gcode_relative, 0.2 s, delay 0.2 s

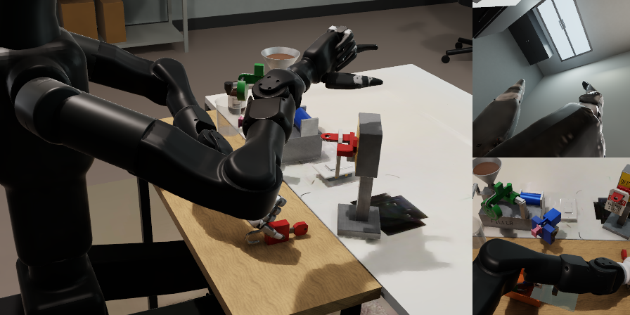R 590 -252 371, 88 -48 -2, 43 78 45, 76, tips 17 71 173, 17 159 188, 6 91 124, -9 97 116, -31 110 118. L 404 -223 31, 64 -7 -77, -9 -100 2, 45, tips -13 90 164, -13 154 170, -3 111 116, 11 112 111, 34 113 109. Camera -107 -1126 768, 37 79 -48, 91 -42 0

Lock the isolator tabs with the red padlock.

T1 G91 G1 X0.0 Y0.0 Z0.0 A0.0 B0.0 C0.0 S81.0
T2 G91 G1 X-0.4 Y-0.2 Z-0.8 A-0.1 B-0.2 C0.2 S0.0
T2 M100 (thumb) 1.2 8.7 -1.8
T2 M100 (index) 0.4 -11.4 -1.8
